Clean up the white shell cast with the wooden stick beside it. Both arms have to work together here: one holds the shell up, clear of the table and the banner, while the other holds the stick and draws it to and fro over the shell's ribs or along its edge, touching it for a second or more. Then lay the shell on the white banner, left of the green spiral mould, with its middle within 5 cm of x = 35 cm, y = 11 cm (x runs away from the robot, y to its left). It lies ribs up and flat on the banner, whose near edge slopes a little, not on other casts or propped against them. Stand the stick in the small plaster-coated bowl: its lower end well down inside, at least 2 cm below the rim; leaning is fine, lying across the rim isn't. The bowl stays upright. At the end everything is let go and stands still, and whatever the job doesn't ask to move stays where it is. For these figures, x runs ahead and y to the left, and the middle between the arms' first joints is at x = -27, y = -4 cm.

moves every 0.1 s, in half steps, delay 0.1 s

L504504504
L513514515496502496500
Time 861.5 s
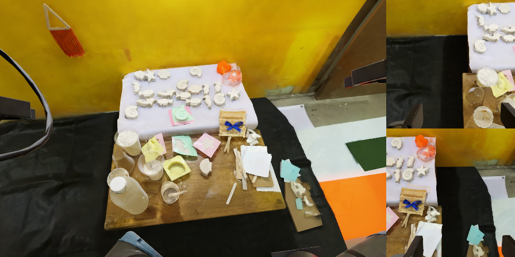C558 R589577326497586550600498508087 L410579308493588547599502511087

L527530533493504491500
L543546549489506487500
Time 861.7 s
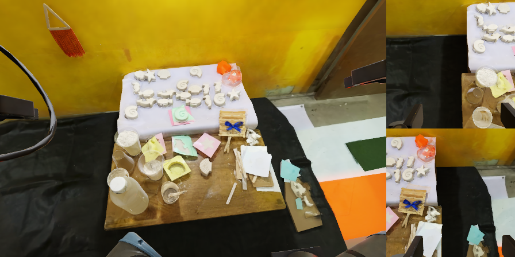C558 R589577326497586550600498508087 L412582310496589546599499510087

L564560563487506487500
L587578573482506484500
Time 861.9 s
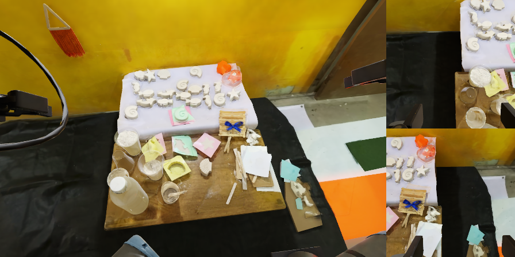C558 R589577326497586550600498508087 L416585314499590544600497509087

L611596578477508486500
L635610576475510487500
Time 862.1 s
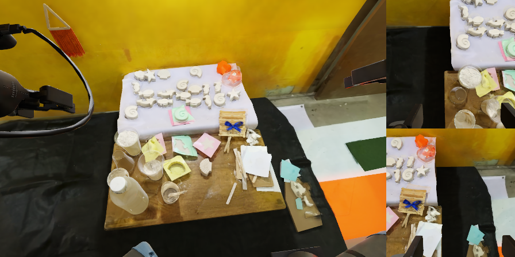C558 R589577326497586550600498508087 L424592321504592538599492507087

L658620566475510491500
L680632553470510495500
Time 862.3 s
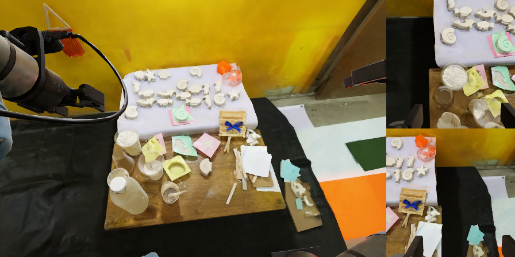C558 R589577326497586550600498508087 L436602327509595531599489505087

L692636532470508499500
L700638512474510503500
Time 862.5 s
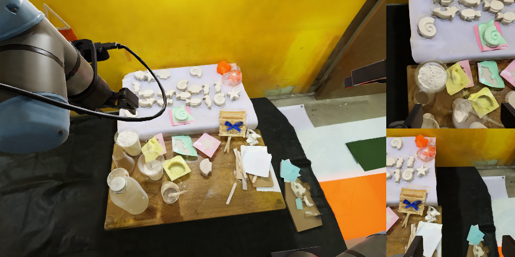C558 R589577326497586550600498508087 L453614332511597522599488503087

L698636490477508508500
L690634469479510510500
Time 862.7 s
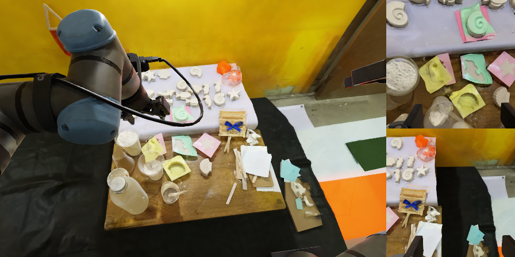C558 R589577326497586550600498508087 L470626333510599514599489501087

L672626453481508512500
L648610447487508513500
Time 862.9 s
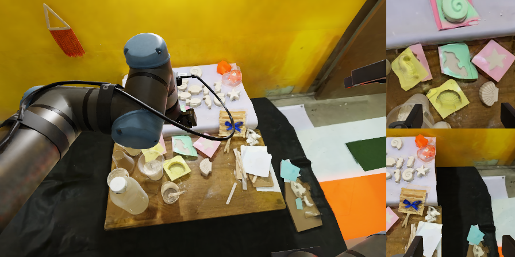C558 R589577326497586550600498508087 L487638330507600507600493499087

L620592446491506513500
L589570453493506509500
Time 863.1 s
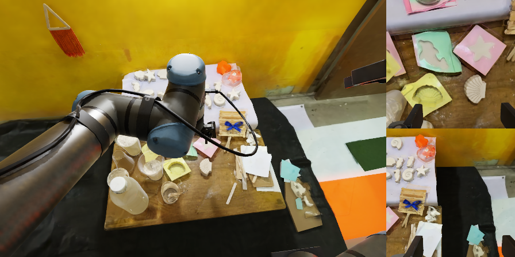C558 R589577326497586550600498508087 L500647325503600503600497497087

L555546469495504506500
L524522486
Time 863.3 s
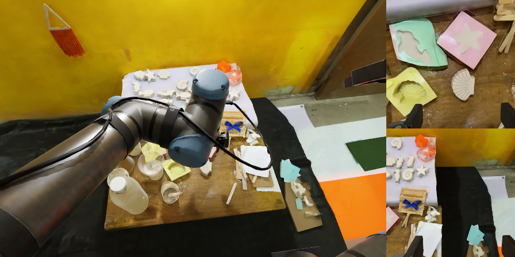C558 R589577326497586550600498508087 L508653321501600501600499495087

L506506497
hold
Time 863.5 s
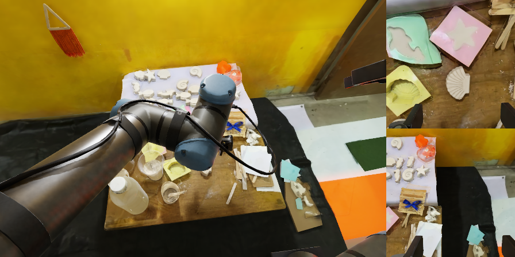C558 R589577326497586550600498508087 L510655320500600500600500495087

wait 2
L502528500
L502588496500502500500
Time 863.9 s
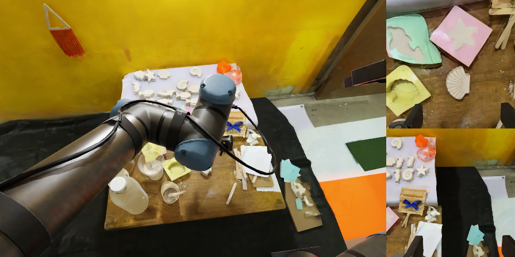C558 R589577326497586550600498508087 L510655320500600500600500495087

L503640490500506500500
L500630484498506500500
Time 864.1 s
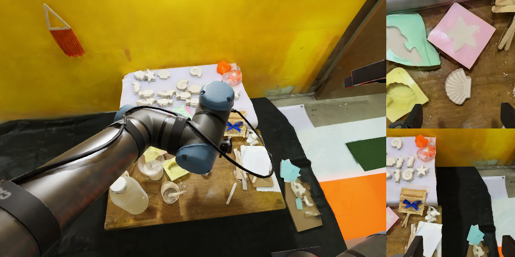C558 R589577326497586550600498508087 L510667319500600500600500494087

L501570490
L500520496
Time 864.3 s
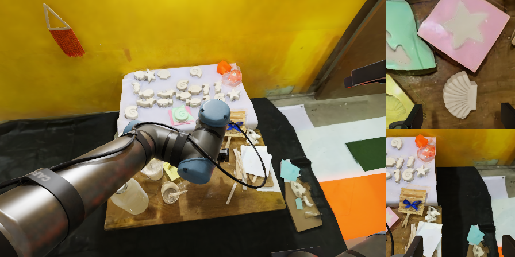C558 R589577326497586550600498508087 L510674318500600500600500492087

hold
hold
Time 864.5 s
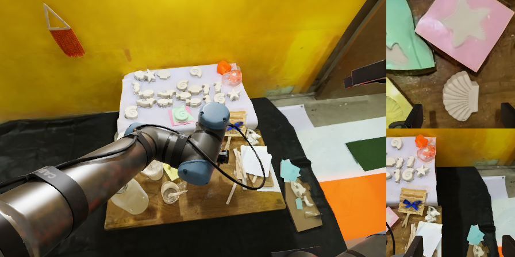C558 R589577326497586550600498508087 L510676318500600500600500492087

hold
L502504500500500500471
L502508502500500500471
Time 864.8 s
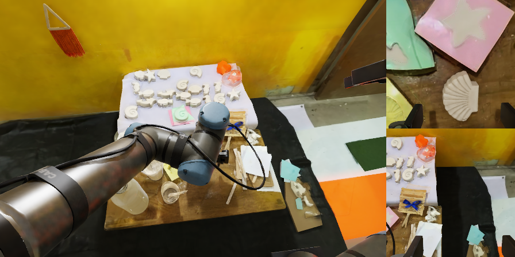C558 R589577326497586550600498508087 L510676318500600500600500492086

L502512502502500500473
L502512502502500500489
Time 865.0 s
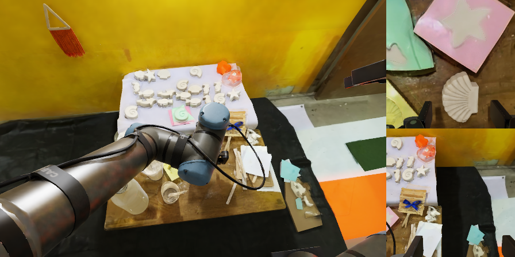C558 R589577326497586550600498508087 L510677318500600500600500492063

L500518500
L500524500
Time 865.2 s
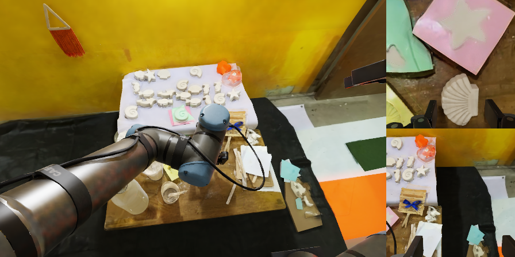C558 R589577326497586550600498508087 L510678319500600500600500492058

L498518498
L498516500
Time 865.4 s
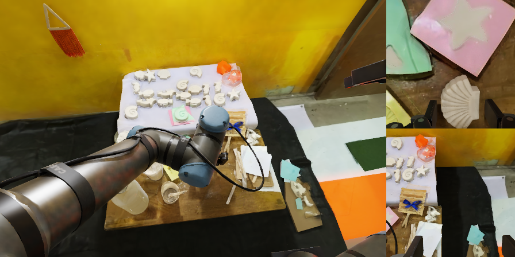C558 R589577326497586550600498508087 L511680319500600500600500492058

L498516498
L500516500
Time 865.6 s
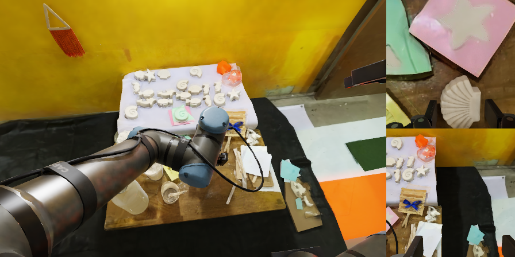C558 R589577326497586550600498508087 L510681319500600500600500492058

L498512498
L500510500
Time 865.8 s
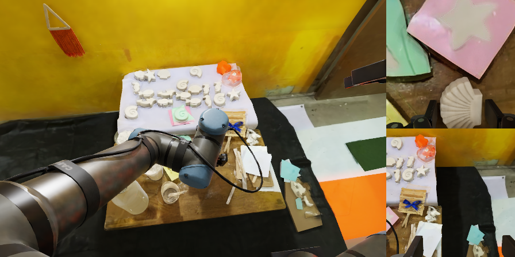C558 R589577326497586550600498508087 L510682319500600500600500492058

L500510500
L500508500
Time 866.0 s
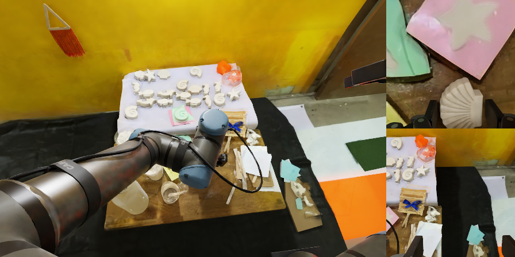C558 R589577326497586550600498508087 L510683319500600500600500492058

L498502498500500500489
L498502498498500500489
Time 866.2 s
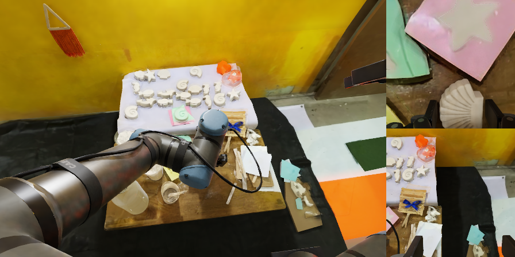C558 R589577326497586550600498508087 L511683319500600500600500492057

L498500498498500500490
hold
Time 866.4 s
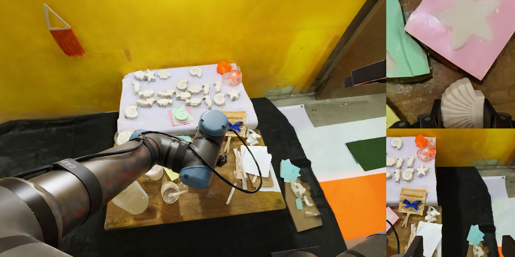C558 R589577326497586550600498508087 L510684318500600500600500492048

hold
hold
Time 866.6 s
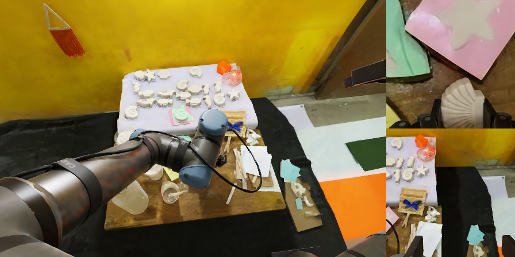C558 R589577326497586550600498508087 L510684318500600500600500492048

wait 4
L502488500500500500460
L500476500500500500460
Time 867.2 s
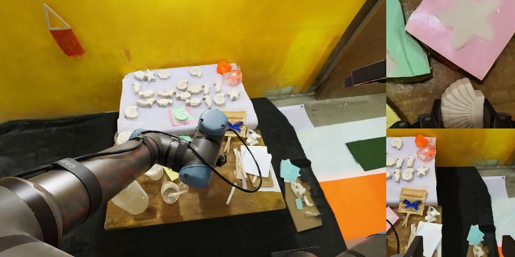C558 R589577326497586550600498508087 L510683318500600499600500492047

L500466500502500500460
L500466500
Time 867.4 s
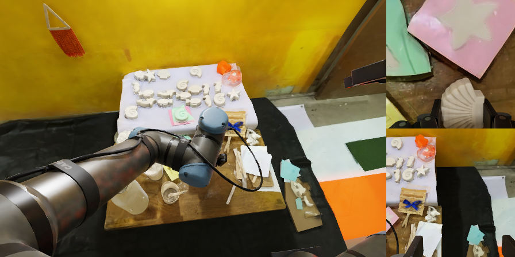C558 R589577326497586550600498508087 L510681318500600500600500492047

L500466500
L502478500
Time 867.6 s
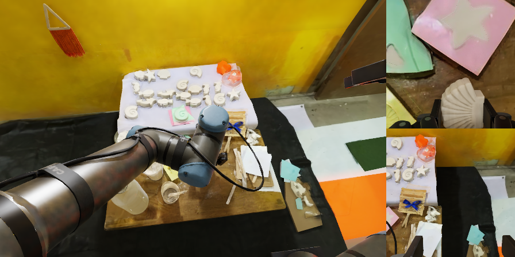C558 R589577326497586550600498508087 L510678318500600500600500492047

L502490500
hold
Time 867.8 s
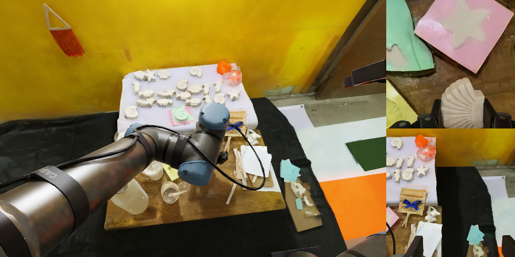C558 R589577326497586550600498508087 L510676318500600500600500492047

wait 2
L502500504498500496490
L510494517496496483490
L522484538493490467490
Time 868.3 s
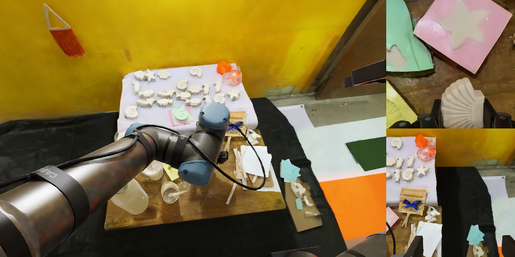C558 R589577326497586550600498508087 L511676319502600500600498492047

L530468561493486451490
L530450581494484441490
